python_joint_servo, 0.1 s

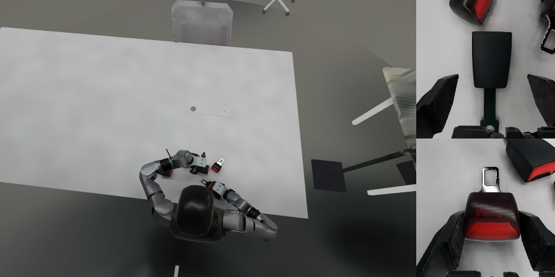R joints 3 -59 39 -38 27 20 10, 158 -46 28, 37 72 -58, 89 -46 0, 50. L joints -76 51 -73 -9 -33 44 -50, 258 35 55, -5 -42 -91, -99 10 1, 75. Camera 25 -26 1066, 38 3 -93, 10 -99 1
right.servo_j([0.045, -1.026, 0.676, -0.658, 0.473, 0.356, 0.169])
right.gripper.move(0.050)
left.servo_j([-1.320, 0.893, -1.272, -0.151, -0.574, 0.774, -0.880])
left.gripper.move(0.075)

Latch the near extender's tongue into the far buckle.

right.gripper.move(0.008)
left.servo_j([-1.315, 0.877, -1.274, -0.143, -0.570, 0.779, -0.870])
left.gripper.move(0.074)
